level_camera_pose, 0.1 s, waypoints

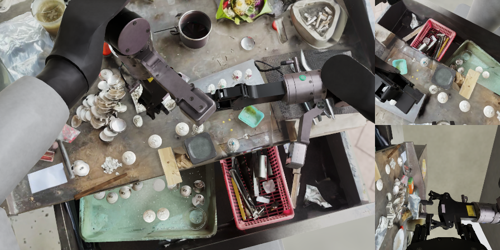R 42 821 249, -99 -1 -16, 1 -100 -1, 41. L -36 857 259, 26 95 -19, -68 4 -73, 23. Camera 1116, 0 97 24, 100 0 0
R511705312401499484501400499041 L491714315526595481432504427023

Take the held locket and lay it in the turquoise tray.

R511706313401500485500400500040 L491713314543588479441510420000
